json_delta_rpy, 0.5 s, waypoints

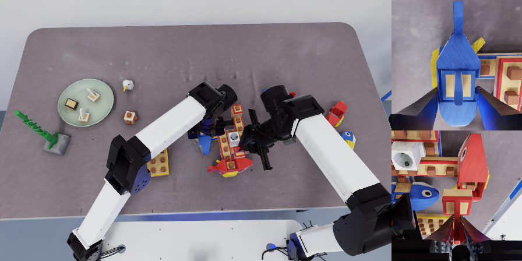R 264 -131 147, -7 49 -87, -99 -15 -1, 6. L 342 -32 63, 5 1 -100, 14 -99 0, 40. Camera 2 5 866, 41 -1 -91, 0 -100 1

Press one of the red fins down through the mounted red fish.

{"right": {"position": {"x": -25.8, "y": 18.5, "z": -23.4}, "rotation": {"roll": 0.2, "pitch": 0.1, "yaw": 0.3}, "grip": 0.00}, "left": {"position": {"x": -17.1, "y": -0.9, "z": -15.0}, "rotation": {"roll": 0.9, "pitch": 4.4, "yaw": -1.5}, "grip": 0.00}}
